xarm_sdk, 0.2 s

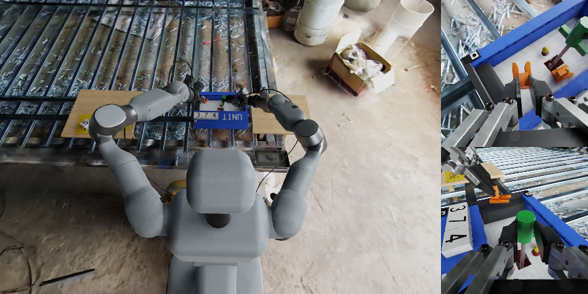R 730 -26 186, 35 89 -31, 93 -37 -4, 22. L 715 93 186, 54 -31 -79, -49 -87 1, 11. Camera -197 8 1206, 51 -1 -86, 2 -100 3
right.set_servo_cartesian([730.0, -26.2, 185.8, -173.4, -72.1, 61.8])
right.set_gripper_position(190)
left.set_servo_cartesian([715.0, 93.3, 186.3, 179.2, -38.2, -28.7])
left.set_gripper_position(90)

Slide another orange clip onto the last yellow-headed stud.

right.set_servo_cartesian([729.9, -26.2, 185.8, -173.5, -72.1, 61.9])
right.set_gripper_position(0)
left.set_servo_cartesian([723.7, 90.2, 175.0, 179.7, -38.1, -31.0])
left.set_gripper_position(0)
